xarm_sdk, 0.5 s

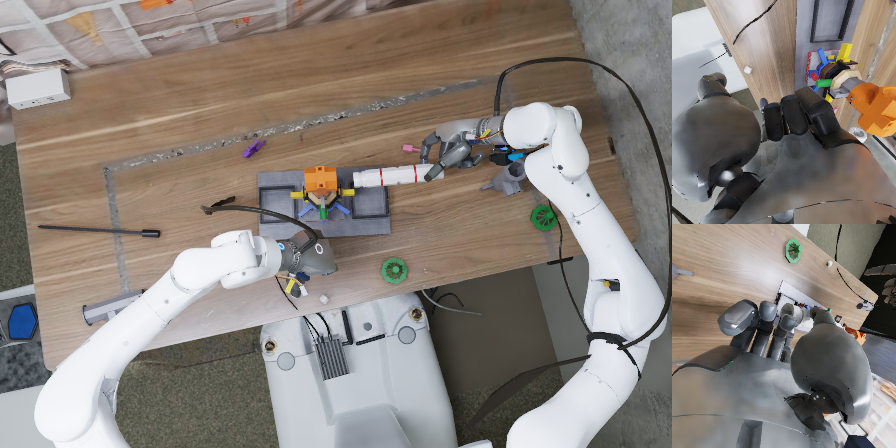R 542 -226 245, -53 53 -66, -71 15 69, 32, tips -50 -138 239, -48 -182 239, -11 -127 172, 11 -127 167, 23 -134 139. L 379 62 197, -5 34 -94, 43 -84 -33, 61, tips -80 130 220, -80 204 221, -32 148 127, -13 151 125, 2 166 111. Camera 290 20 1384, 16 -3 -99, -21 -98 0
right.set_servo_cartesian([541.5, -226.3, 245.3, 133.9, 17.0, -118.9])
right.set_gripper_position(281)
right.move_thumb(-49.7, -138.3, 239.2)
right.move_index(-48.4, -182.4, 239.1)
right.move_middle(-10.8, -127.2, 172.5)
right.move_ring(10.7, -126.6, 166.7)
right.move_little(22.8, -133.9, 139.4)
left.set_servo_cartesian([379.3, 61.7, 196.9, -160.6, -5.9, 25.2])
left.set_gripper_position(549)
left.move_thumb(-80.2, 130.0, 220.2)
left.move_index(-80.1, 204.5, 221.4)
left.move_middle(-32.0, 147.9, 127.4)
left.move_ring(-13.1, 150.7, 125.4)
left.move_little(1.9, 165.8, 111.3)

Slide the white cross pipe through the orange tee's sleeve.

right.set_servo_cartesian([546.7, -204.4, 244.2, 133.6, 16.4, -117.6])
right.set_gripper_position(0)
left.set_gripper_position(568)
left.move_thumb(-79.9, 130.6, 220.3)
left.move_index(-80.0, 204.3, 221.5)
left.move_ring(-13.1, 150.7, 125.3)
